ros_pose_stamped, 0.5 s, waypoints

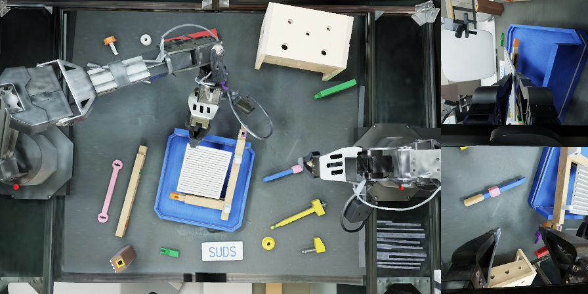R 3 -223 160, 1 39 -92, -8 92 39, 60. L 42 47 131, -82 16 -54, 55 1 -84, 4. Camera -4 -1 859, 5 -2 -100, 1 -100 2
right_pose: {position: {x: 0.0028, y: -0.2229, z: 0.1601}, orientation: {x: -0.040, y: 0.979, z: 0.198, w: 0.011}}
right_gripper: {position: 0.0602}
left_pose: {position: {x: 0.0421, y: 0.0470, z: 0.1312}, orientation: {x: -0.645, y: -0.595, z: 0.283, w: 0.387}}
left_gripper: {position: 0.0041}

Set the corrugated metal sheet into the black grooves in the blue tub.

right_pose: {position: {x: 0.0028, y: -0.2230, z: 0.1601}, orientation: {x: -0.040, y: 0.979, z: 0.199, w: 0.011}}
left_pose: {position: {x: 0.0441, y: 0.0445, z: 0.1101}, orientation: {x: -0.641, y: -0.597, z: 0.277, w: 0.394}}
left_gripper: {position: 0.0000}
